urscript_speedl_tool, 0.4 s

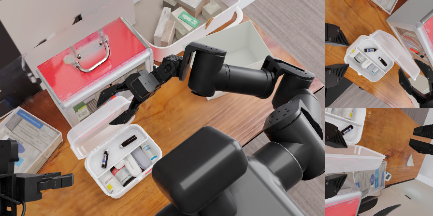R -163 1054 459, -73 60 -32, -60 -34 72, 55. L -258 1011 255, 41 84 35, 91 -37 -16, 37. Camera 1305, 0 91 41, 100 0 0

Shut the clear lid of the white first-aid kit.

speedl(in_tool([0.028, -0.124, -0.018, -0.26, 0.01, -0.32]), a=5) # right
rq_move(106) # right
speedl(in_tool([0.000, 0.000, 0.000, 0.00, 0.00, 0.00]), a=5) # left
rq_move(164) # left
